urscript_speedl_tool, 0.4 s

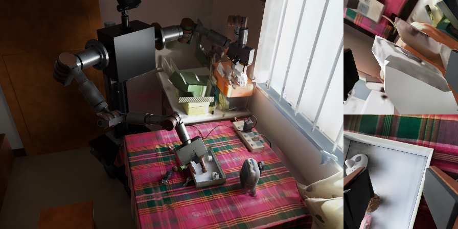R 130 1038 1046, 40 86 -32, -86 22 -47, 44. L 400 773 1608, 2 100 1, -69 0 72, 72. Camera 1117, 0 56 83, 100 0 0

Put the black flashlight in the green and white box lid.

speedl(in_tool([-0.080, 0.207, -0.085, -0.65, -0.57, 1.27]), a=5) # right
rq_move(108) # right
speedl(in_tool([0.000, 0.000, 0.000, 0.00, 0.00, 0.00]), a=5) # left
rq_move(1) # left
